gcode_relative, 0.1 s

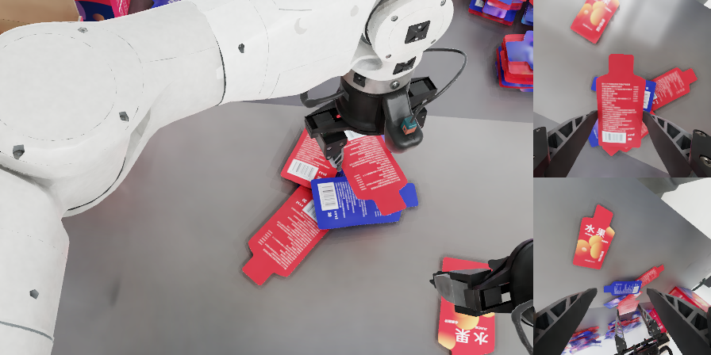R 296 -167 129, 29 42 -86, -37 88 30, 77. L 443 -59 80, -16 -4 -99, -43 90 3, 65. Camera 98 28 787, 39 3 -92, 9 -100 0

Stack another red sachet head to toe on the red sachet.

T1 G91 G1 X-0.7 Y7.6 Z5.9 A4.8 B-5.9 C4.5 S77.3
T2 G91 G1 X-15.9 Y-0.7 Z7.0 A-6.3 B4.5 C4.4 S59.9
